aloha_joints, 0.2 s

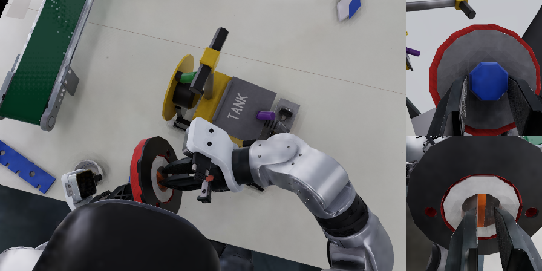R joints -48 -39 20 -31 66 71 40, 164 37 219, -26 88 -41, 93 11 -36, 14. L joints 34 16 -3 -21 -82 31 -62, 149 81 202, 66 -54 51, -46 24 85, 34. Camera 83 -36 761, 27 7 -96, 24 -97 0
[0.585, 0.272, -0.045, -0.372, -1.437, 0.546, -1.082, 0.41, -0.839, -0.677, 0.348, -0.539, 1.146, 1.245, 0.704, 0.17]

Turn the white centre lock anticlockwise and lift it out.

[0.585, 0.272, -0.045, -0.372, -1.437, 0.546, -1.082, 0.24, -0.836, -0.660, 0.359, -0.543, 1.149, 1.244, 0.685, 0.17]
